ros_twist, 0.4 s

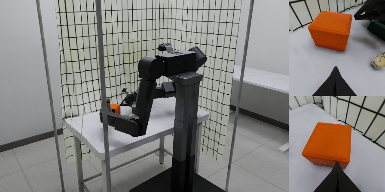R 455 106 87, 61 58 -53, 69 -72 0, 0. L 383 258 67, 63 -59 -50, -67 -74 3, 0. Camera -1073 1159 834, 72 -61 -34, -64 -76 0

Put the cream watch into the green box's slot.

right_twist: {linear: {x: -0.110, y: -0.020, z: -0.003}, angular: {x: -0.09, y: 0.08, z: 0.55}}
right_gripper: {position: 0.020}
left_twist: {linear: {x: 0.000, y: 0.001, z: 0.000}, angular: {x: 0.00, y: 0.00, z: 0.00}}
left_gripper: {position: 0.000}
